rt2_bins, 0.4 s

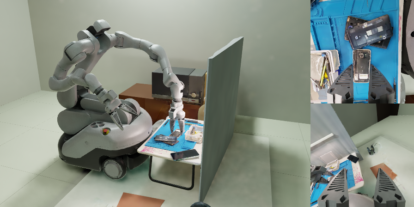R 336 -282 217, 76 -3 -65, -33 -88 -34, 119. L 525 87 13, 1 6 -100, -99 15 0, 66. Camera 968 -1615 867, -31 88 -34, 94 34 0

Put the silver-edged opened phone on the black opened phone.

0 128 128 128 128 128 128 2 129 128 150 128 128 128 129
